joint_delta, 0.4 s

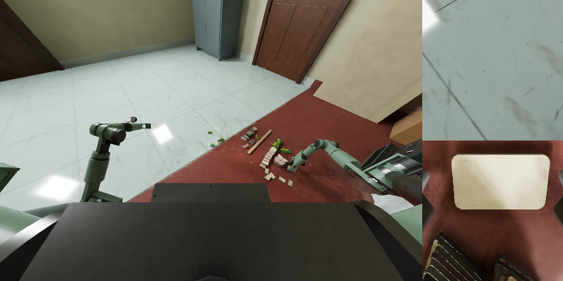R joints 121 -51 -116 -33 64 67 106, 535 -671 19, -1 0 -100, -87 49 1, 59. L joints 69 91 -90 -111 4 83 -16, 675 456 367, 74 1 -67, -2 -100 -3, 75. Torso joints 69. Base. Camera 104 2 941, 61 0 -79, 0 -100 1

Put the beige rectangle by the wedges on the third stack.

R500494499515500493492483 B500500500
